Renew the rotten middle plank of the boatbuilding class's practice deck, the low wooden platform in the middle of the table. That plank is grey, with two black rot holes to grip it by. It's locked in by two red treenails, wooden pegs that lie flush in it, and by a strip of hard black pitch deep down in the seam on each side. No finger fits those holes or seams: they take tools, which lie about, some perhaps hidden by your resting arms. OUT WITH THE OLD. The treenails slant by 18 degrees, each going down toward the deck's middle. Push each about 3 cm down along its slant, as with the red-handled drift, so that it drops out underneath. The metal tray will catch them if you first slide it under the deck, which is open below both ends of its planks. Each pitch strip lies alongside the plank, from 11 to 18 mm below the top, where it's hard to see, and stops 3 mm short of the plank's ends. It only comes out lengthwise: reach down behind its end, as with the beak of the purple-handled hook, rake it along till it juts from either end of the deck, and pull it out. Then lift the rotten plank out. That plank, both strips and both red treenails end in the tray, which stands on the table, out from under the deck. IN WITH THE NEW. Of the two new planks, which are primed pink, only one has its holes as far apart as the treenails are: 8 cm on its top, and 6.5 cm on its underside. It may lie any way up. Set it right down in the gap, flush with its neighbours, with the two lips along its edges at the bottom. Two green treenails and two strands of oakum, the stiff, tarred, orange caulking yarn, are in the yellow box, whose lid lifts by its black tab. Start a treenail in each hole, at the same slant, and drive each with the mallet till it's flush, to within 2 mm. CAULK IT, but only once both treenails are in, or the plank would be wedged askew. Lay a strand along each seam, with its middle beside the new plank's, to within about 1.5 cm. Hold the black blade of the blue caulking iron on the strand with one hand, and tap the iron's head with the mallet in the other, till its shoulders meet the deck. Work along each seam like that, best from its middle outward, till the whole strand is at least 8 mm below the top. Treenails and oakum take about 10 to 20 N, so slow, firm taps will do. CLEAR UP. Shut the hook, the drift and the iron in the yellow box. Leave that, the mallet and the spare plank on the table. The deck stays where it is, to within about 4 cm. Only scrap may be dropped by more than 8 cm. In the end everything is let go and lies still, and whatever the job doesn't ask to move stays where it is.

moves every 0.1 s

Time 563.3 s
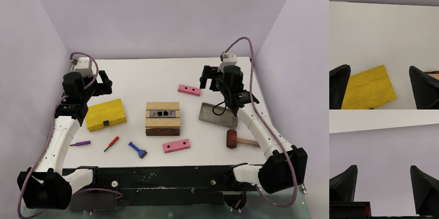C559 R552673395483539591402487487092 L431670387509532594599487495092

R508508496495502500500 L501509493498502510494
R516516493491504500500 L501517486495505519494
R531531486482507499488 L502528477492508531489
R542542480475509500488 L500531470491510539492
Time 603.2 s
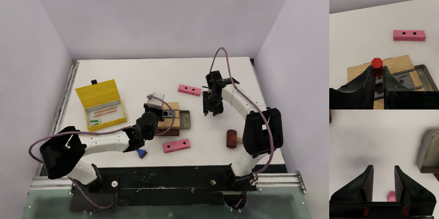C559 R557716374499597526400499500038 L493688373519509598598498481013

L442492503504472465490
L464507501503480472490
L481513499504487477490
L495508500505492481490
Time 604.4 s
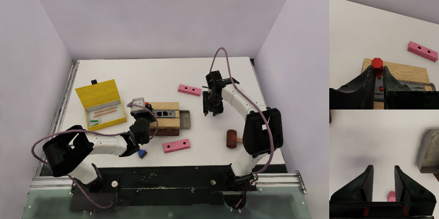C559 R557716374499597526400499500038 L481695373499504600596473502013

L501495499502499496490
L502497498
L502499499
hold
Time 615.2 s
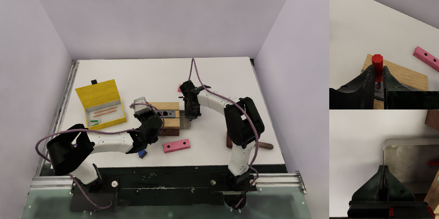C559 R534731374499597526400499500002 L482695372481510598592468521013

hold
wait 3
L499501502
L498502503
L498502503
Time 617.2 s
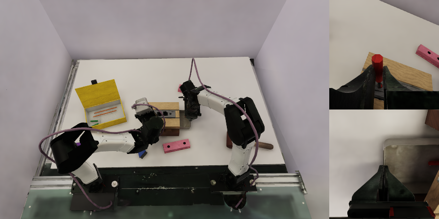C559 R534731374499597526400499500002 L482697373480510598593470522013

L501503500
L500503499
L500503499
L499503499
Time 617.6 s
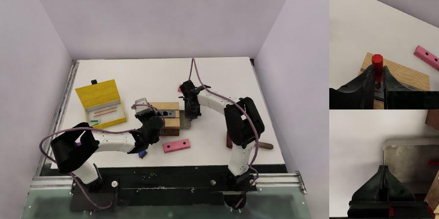C559 R534731374499597526400499500002 L483697373480510598592468522013

L499503499
L499504498
L499503499
L499503499
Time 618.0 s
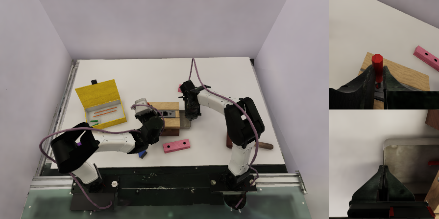C559 R534731374499597526400499500002 L482697373480509598592467522013

L499503499
L499503499
L498500499
L498498499
L496496500
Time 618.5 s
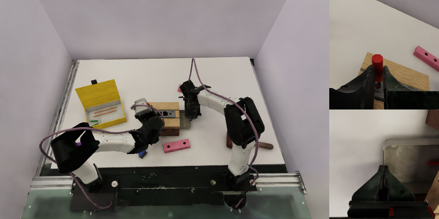C559 R534731374499597526400499500002 L482697373480509598592467522013

L493494501
L494494501
L496494500
L497495501
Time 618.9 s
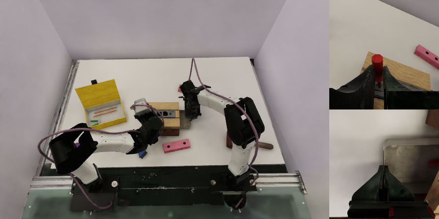C559 R534731374499597526400499500002 L482697372481510598592468521013

L498497501
L497499501
L497500501
L498502501
L498503502
L498503502
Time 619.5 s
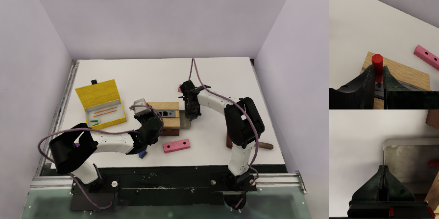C559 R534731374499597526400499500002 L482697372481510598592467521013

L498503502
L498503502
L499503502
L499503502
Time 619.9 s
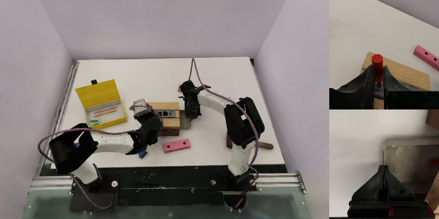C559 R534731374499597526400500500002 L482698372481509598592467521013

L499503502
L499502502
L498502502
L498502501
L499502501
hold
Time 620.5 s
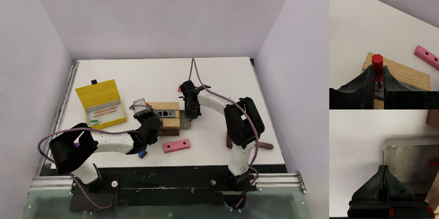C559 R534731374500597526400500500002 L481698373481510598592467521013

hold
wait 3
L501503498
L503505497
L504507497
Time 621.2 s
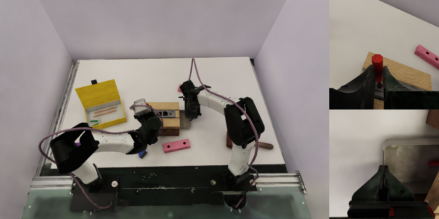C559 R534731374500597526400500500002 L482698373481510598592468521013

L504508497
L504510496
L503510496
L503512496
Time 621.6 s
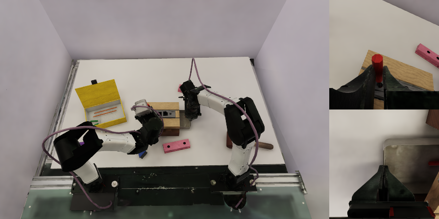C559 R534731374500597526400500500002 L482701373481510598592468521013

L503513496
L503514496
L503513496
L504513497
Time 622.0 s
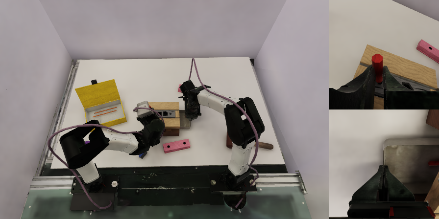C559 R534731374500597526400500500002 L484705373482511598593469520013

L504513497
L502508497
L502506497
L503506497
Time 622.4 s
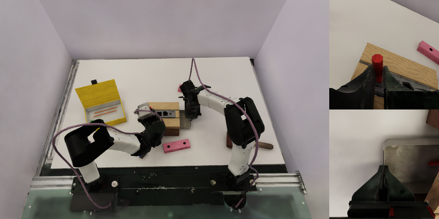C559 R534731374500597526400500500002 L484706373480509598592467522013

L503506497
L503506497
L503506497
L503506497
L503506497
L503506497
L503506497
L503506497
L503506497
L503506497
R510499499 L501502499
R520498498 L500498500
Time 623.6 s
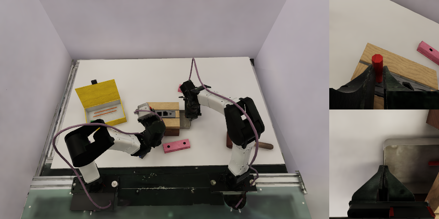C559 R535731375500597526400500501002 L484706373480509597592467522013

R537499498 L498493502
R548498496 L497488503
R554498494500496500498 L496483503
R553498495500495500498 L494479503
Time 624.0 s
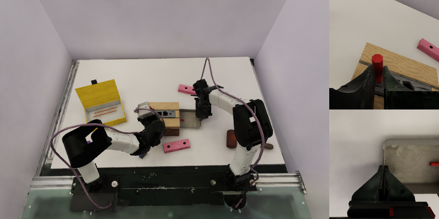C559 R550731375502597525400501505002 L484706373483511598593469520013

R551498496501494501498 L493475503
R549498497501494501498 L492470503502497499490
R545498497502494501498 L489463502503496499490
R541498498502493501498 L486455502504494498490
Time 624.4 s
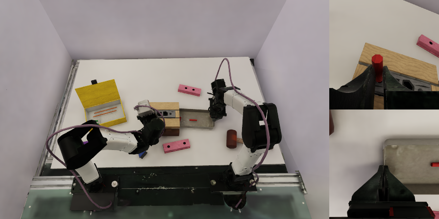C559 R567731374503597524400502506002 L484705373486514598594472517013

R533499499502493502498 L483448502505494497490
R527500499502492502498 L481444503505493497490
R513499499502492502498 L484452504505493496490
R503499498502492502498 L487463504505493497490
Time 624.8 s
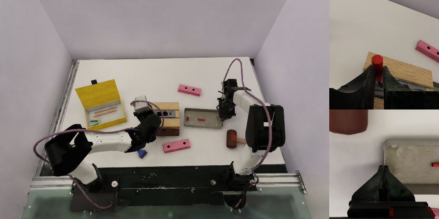C559 R576731375503597524400501506002 L481697373485514598595473518013

R497499498502493502498 L492472504505494496490
R496500498502494502498 L496473504506495494490
R496500498502494502524 L489472504500499498490
R496499498502494502524 L482471504494504502490
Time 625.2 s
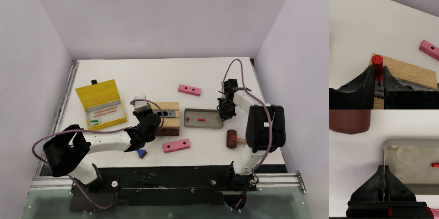C559 R577731374502597524400502503014 L479696373484516597595477520013

R496499498501496502521 L474472503485511506490
R495496503502498502500 L473475502478518509490
R496495505503499502500 L475484500473524513490
R496496504502500502500 L477494497469527516490
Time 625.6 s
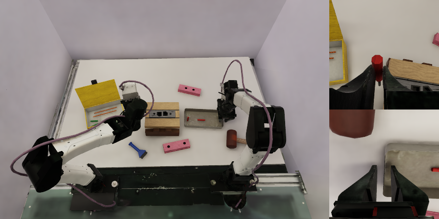C559 R577731374501597525400502500025 L467689376491534594599490513013

R497498503 L479502493467530518490
R498499501 L481503491466532518490
L481502491467533517490
L482502493468534516490
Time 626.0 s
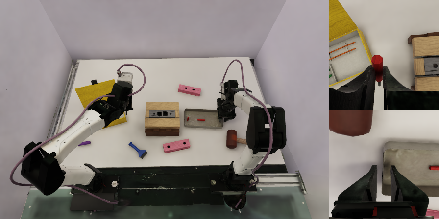C559 R576731374500597526400500500025 L457691376502564577599509491013

L482506494468535516490
L481508494469536516490
L481510496471536515490
L480512497473537514490
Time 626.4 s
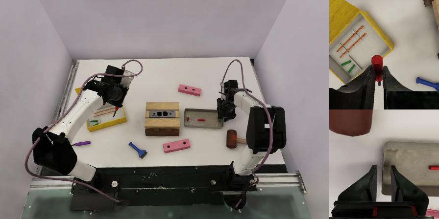C559 R576731374500597526400500500025 L448696376506587549590517459013

L481520501474538512490
L481526505476539511490
L483534510478539508490
L485538513481540507490
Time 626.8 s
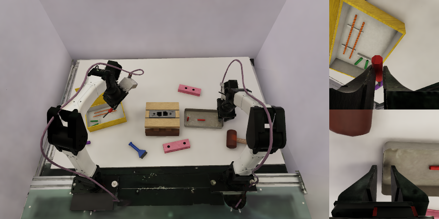C559 R576731374500597526400500500025 L440708376506598517569509428013

L488538515485536504490
L491537516488532503490
L496532515495523500490
L500528514499515498490
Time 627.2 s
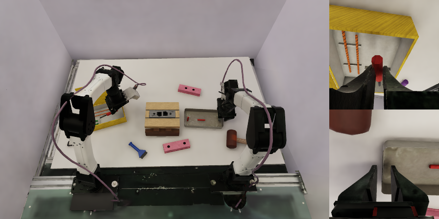C559 R576731375500597526400500500025 L436722378503600498546497411013

L503524513503508497490
L504525510505504497490
L504524508504502497490
L504519507504501497490
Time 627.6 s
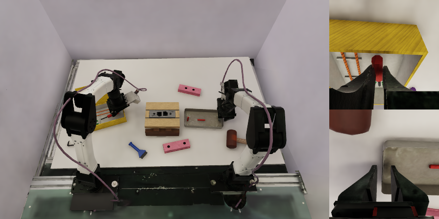C559 R576731375500597526400500500025 L435730378503600497541497409013

L505513510504500497490
L505510509504500497490
L504507507504500497490
L504505505503499497490
